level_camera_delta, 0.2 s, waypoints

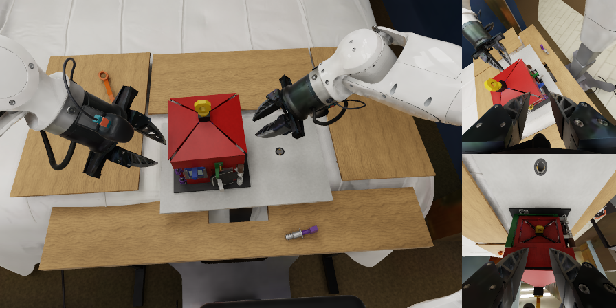R 62 555 349, -68 73 -5, 9 1 -100, 36. L -138 459 232, 54 84 3, -36 27 -89, 33. Camera 735, 0 90 44, 100 0 0

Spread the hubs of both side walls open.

R495546499498500504499 L481537532485478489503
